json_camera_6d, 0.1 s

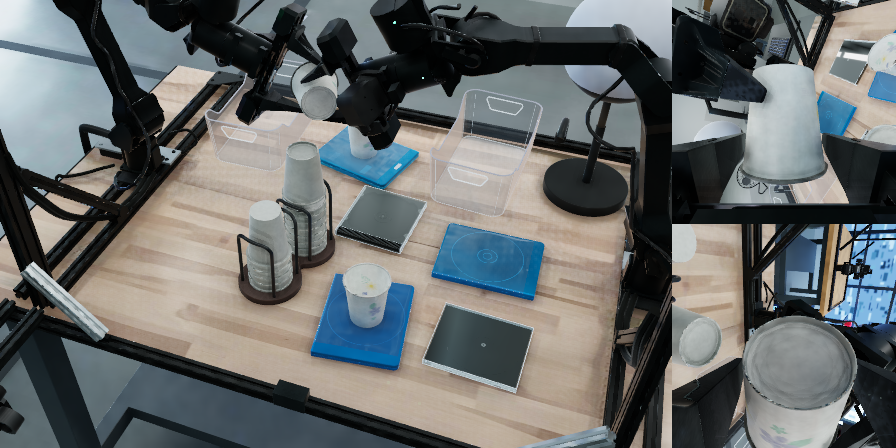R -25 -183 1105, -82 15 55, -46 -75 -48, 61. L -34 -203 1139, 88 48 -1, -43 80 43, 69. Camera 917, 0 -75 -66
{"right": {"position": [-0.025, -0.183, 1.105], "rotation": [-0.335, 0.646, -0.686, -0.459, -0.748, -0.480], "gripper": 0.061}, "left": {"position": [-0.034, -0.203, 1.139], "rotation": [-0.216, 0.370, -0.904, -0.426, 0.797, 0.428], "gripper": 0.069}}

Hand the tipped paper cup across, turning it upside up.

{"right": {"position": [-0.025, -0.183, 1.106], "rotation": [-0.336, 0.646, -0.685, -0.459, -0.748, -0.480], "gripper": 0.074}, "left": {"position": [-0.034, -0.203, 1.139], "rotation": [-0.215, 0.370, -0.904, -0.426, 0.797, 0.428], "gripper": 0.066}}
